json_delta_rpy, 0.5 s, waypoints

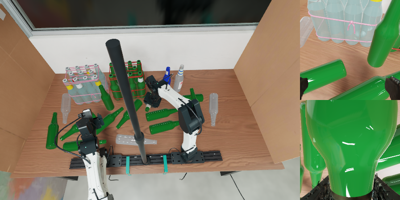R 324 -31 151, 12 28 -95, -36 -88 -30, 39. L 215 319 211, 86 28 -43, 30 -95 -1, 90. Camera -200 -23 1008, 55 -1 -84, -4 -100 -1

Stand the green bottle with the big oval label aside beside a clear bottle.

{"right": {"position": {"x": -63.8, "y": 72.0, "z": 93.2}, "rotation": {"roll": 21.3, "pitch": 29.1, "yaw": -4.5}, "grip": 0.00}, "left": {"position": {"x": -0.2, "y": 0.0, "z": -0.2}, "grip": 0.99}}
